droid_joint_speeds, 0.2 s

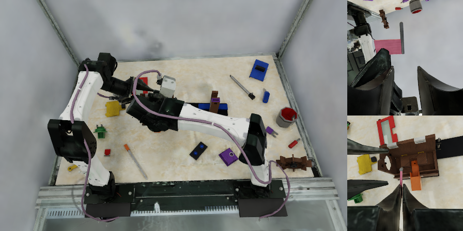R joints 71 111 110 -56 54 71, 275 94 255, 87 3 -50, -14 -94 -31, 3. L joints -7 98 95 -79 51 -82, 306 115 276, 1 -79 -62, 95 -19 26, 33. Camera -194 7 963, 51 2 -86, -2 -100 -4

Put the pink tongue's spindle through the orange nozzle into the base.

[-0.01, 0.00, 0.00, 0.02, -0.01, -0.02, 1.00, 0.02, -0.01, 0.00, 0.00, 0.01, -0.03, 0.63]
